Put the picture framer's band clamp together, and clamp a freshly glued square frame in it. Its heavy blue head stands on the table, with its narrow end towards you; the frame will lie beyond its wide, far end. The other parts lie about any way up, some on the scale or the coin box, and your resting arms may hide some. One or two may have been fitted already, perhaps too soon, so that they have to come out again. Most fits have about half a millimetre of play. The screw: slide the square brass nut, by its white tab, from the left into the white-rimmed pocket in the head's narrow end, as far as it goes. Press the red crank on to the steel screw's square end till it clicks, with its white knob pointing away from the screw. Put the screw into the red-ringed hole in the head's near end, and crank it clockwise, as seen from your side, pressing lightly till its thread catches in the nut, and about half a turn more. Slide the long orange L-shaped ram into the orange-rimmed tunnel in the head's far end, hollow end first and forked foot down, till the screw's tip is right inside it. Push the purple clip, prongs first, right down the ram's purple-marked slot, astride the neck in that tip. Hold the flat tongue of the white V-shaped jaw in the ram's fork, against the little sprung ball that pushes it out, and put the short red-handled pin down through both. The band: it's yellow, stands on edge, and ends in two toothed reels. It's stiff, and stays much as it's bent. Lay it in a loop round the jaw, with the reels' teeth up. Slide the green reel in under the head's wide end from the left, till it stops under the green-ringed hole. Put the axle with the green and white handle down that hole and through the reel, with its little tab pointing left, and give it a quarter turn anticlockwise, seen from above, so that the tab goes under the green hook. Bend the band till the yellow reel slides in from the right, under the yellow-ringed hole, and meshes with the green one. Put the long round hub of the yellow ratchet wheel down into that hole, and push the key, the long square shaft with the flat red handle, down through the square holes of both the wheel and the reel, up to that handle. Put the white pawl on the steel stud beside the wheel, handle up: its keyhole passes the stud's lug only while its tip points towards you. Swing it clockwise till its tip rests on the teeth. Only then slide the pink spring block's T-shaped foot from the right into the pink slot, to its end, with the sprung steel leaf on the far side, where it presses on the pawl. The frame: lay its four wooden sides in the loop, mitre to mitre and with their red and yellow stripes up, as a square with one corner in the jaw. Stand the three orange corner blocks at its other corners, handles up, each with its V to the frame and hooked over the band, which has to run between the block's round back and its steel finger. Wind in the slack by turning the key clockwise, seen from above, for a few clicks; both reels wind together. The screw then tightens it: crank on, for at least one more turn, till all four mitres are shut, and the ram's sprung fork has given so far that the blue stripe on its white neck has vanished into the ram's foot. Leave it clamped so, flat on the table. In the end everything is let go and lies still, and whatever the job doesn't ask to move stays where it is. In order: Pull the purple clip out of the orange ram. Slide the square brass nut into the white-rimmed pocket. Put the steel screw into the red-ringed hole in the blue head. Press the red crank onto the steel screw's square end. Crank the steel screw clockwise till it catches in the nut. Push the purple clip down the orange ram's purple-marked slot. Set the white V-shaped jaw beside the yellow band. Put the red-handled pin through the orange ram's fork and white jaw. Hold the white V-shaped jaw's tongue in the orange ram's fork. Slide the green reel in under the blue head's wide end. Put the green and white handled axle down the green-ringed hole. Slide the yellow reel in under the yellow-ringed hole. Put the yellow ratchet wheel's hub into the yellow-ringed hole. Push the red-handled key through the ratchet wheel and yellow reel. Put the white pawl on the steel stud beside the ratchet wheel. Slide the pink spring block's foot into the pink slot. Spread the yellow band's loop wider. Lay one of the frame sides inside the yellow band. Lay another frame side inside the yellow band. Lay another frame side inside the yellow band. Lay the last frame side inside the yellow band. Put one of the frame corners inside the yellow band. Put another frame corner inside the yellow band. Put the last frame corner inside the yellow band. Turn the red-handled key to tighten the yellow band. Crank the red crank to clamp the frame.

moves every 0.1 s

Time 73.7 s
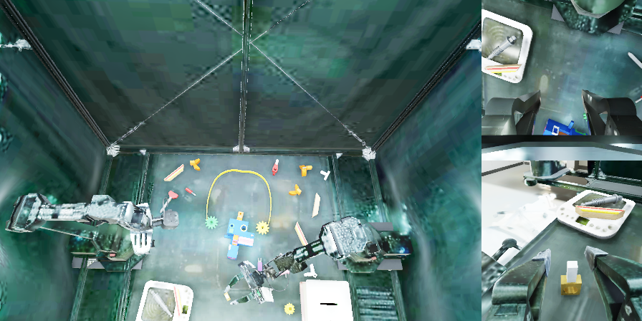C564 R495787259414518452450498587034 L434747301509599490480511597047

R498483483498498486506 L528506480490486499500
R496480478499500483506 L532508477489483500500
R496480476500501483500 L532507475488483500500
R498485478501503483500 L531507476488483501500
